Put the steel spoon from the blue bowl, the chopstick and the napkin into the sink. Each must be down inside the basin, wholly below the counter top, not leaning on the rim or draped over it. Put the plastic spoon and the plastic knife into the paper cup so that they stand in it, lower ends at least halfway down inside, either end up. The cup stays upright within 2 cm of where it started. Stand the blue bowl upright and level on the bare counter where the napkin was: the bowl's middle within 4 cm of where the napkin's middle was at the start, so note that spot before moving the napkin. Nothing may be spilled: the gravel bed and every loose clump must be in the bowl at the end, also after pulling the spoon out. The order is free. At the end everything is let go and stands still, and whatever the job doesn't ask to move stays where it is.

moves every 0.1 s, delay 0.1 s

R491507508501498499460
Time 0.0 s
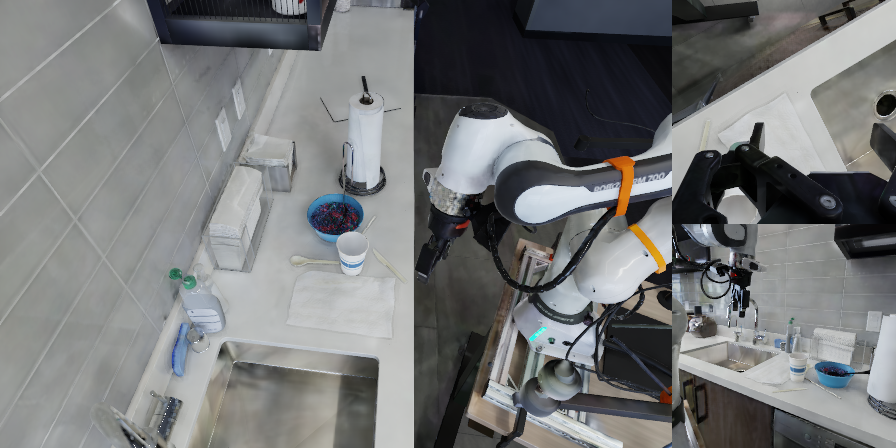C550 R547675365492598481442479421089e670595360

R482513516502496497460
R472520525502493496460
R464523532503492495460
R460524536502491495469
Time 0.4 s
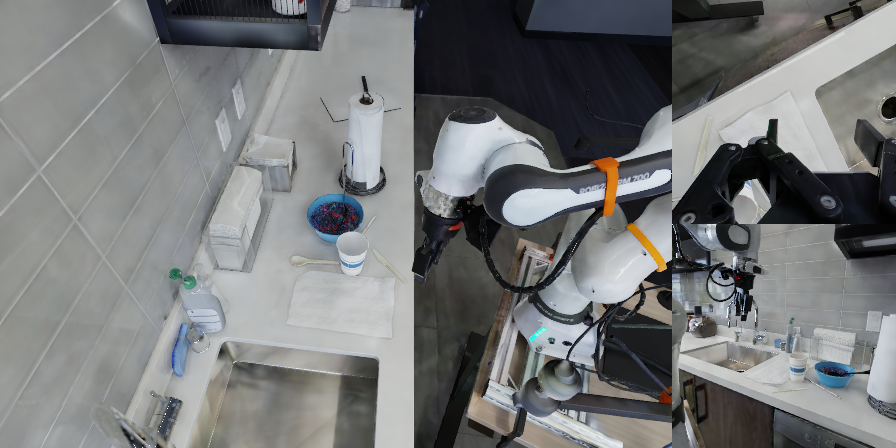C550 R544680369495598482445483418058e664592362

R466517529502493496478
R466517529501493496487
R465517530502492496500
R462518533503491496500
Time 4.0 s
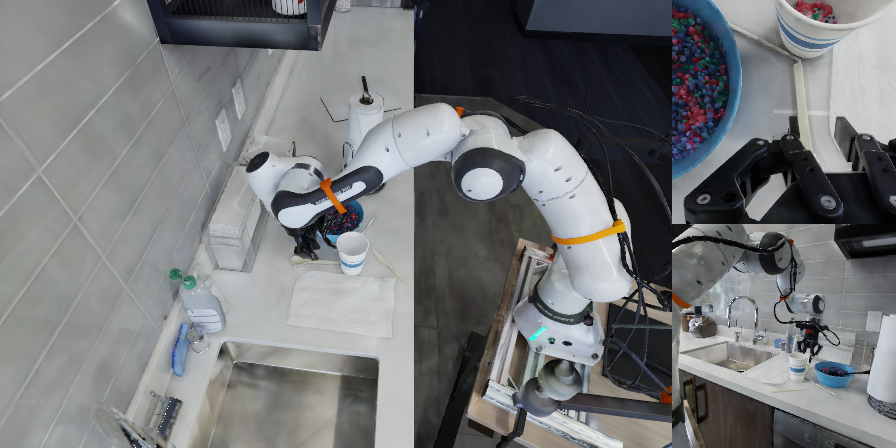C550 R484735422536593495490498401036e569626401

R497505508502497498500
R497505508502497498500
R498505508502497498500
R498503507501498499500
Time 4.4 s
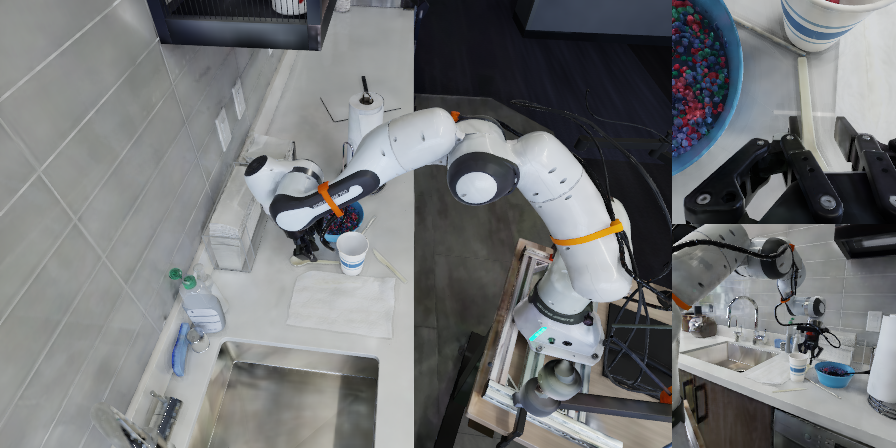C550 R483738422537593495491499400036e567629401

R499500507
R499498507
R499496506
R499496506
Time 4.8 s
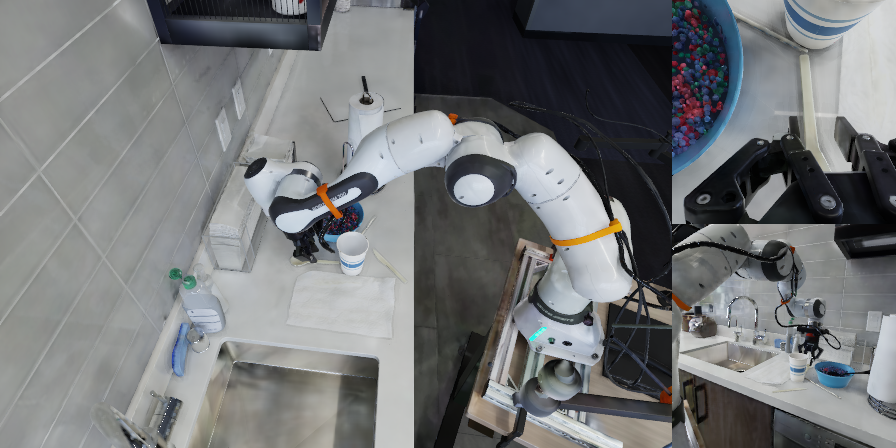C550 R483739423537593495491499400036e567630401

R499496506
R500497505
R500498503
hold
hold
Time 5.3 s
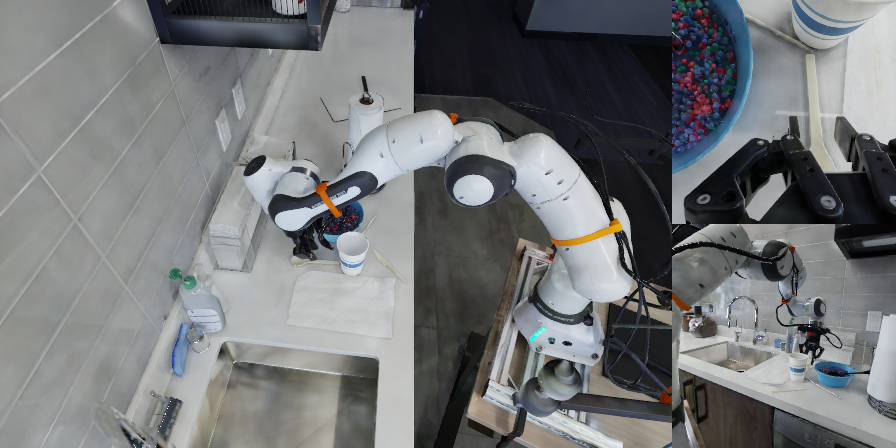C550 R483738424537593496492499400036e567630401

hold
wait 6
R501502499500499500500
R501504499500497499500
R501507498501496499500
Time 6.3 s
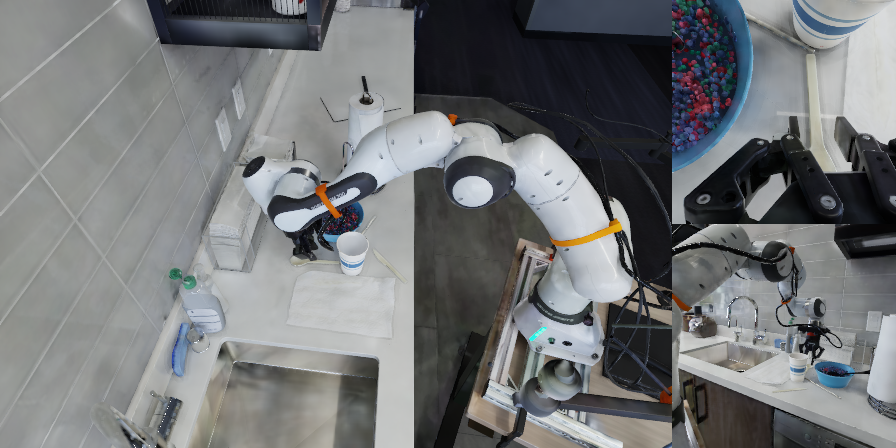C550 R483738424537593497493500400036e566630401

R501509497501495499500
R500510497501495500500
R500510497500495500500
R499510498500495501500
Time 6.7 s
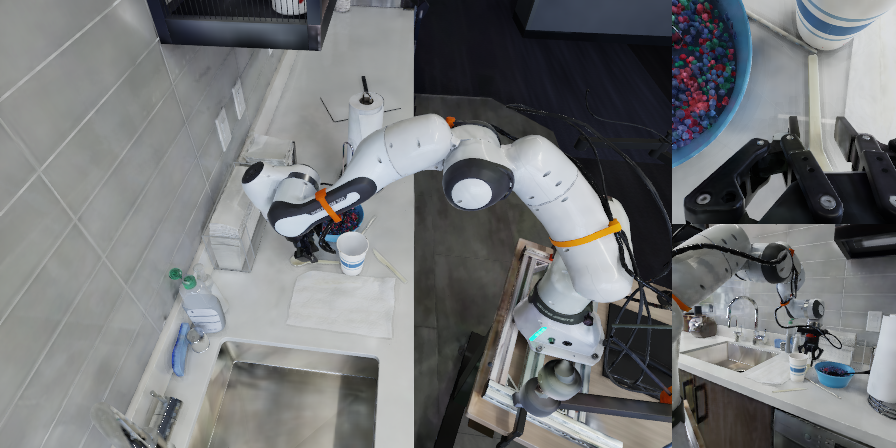C550 R484740423539592500498501400036e566631400

R499510499500496501500
R498511499500497501500
R497512499
R496512499
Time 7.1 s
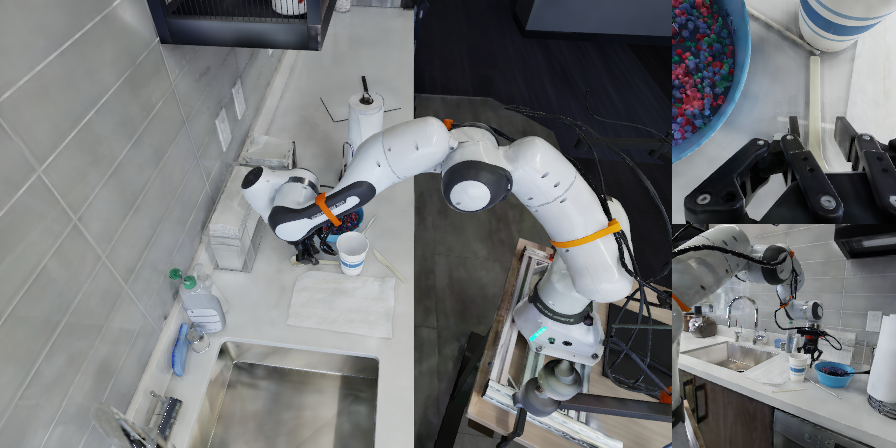C550 R485743423541591501500500400036e565632400

R495511500
R494511500500499503500
R494510501500499503500
R494510501501499503500
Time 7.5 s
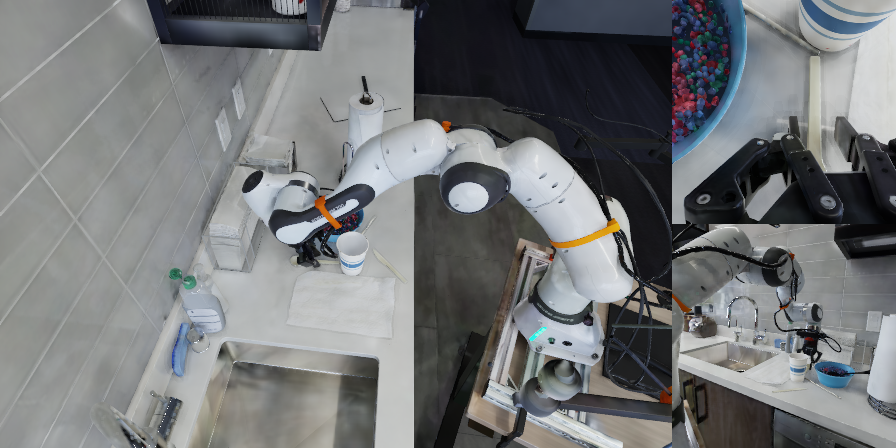C550 R485745423541591500501500400036e565633400

R494510501501499503500
R494510501501499503500
R494511500500500503500
R494511500500500503500
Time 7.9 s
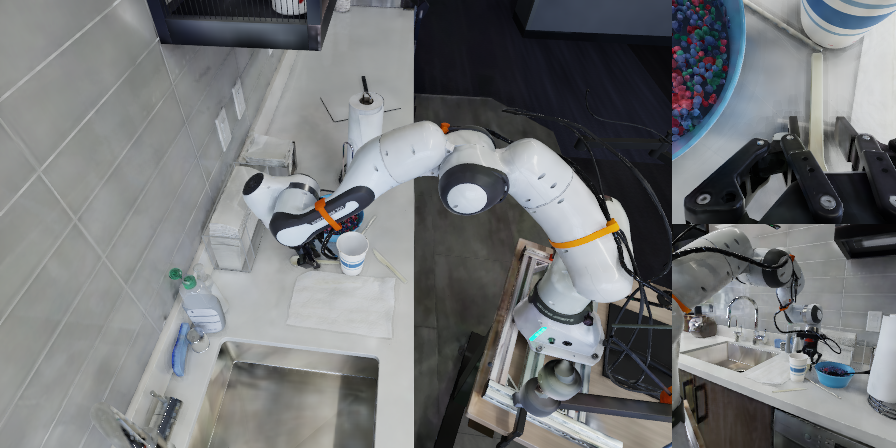C550 R485746423541591501501500400036e564634400

R494512500500500503500
R500500500500500500500
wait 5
R500500499500500500464
R500499499500500500464
R500499499500500500466
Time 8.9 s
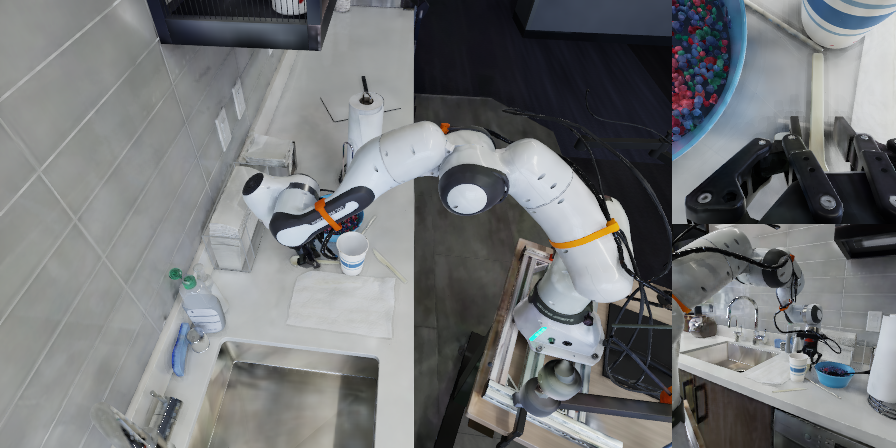C550 R485746423541591501502501400024e564634400

R500499500500500500476
R501499500500500500485
R501499500499500500490
R501499500499500500490
